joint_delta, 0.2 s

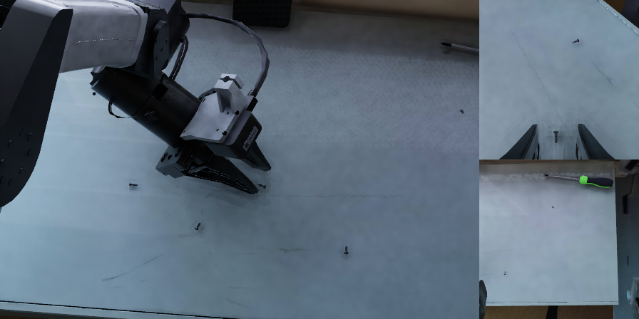R joints -12 77 98 -85 -6 -11, 273 -273 318, 46 1 -89, 1 -100 -1, 98. L joints -17 128 76 -48 60 103, 298 -9 29, -33 -80 -50, -92 39 -2, 28. Camera 2 0 718, 41 1 -91, 8 -100 3

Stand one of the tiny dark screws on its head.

L494509506498511492501
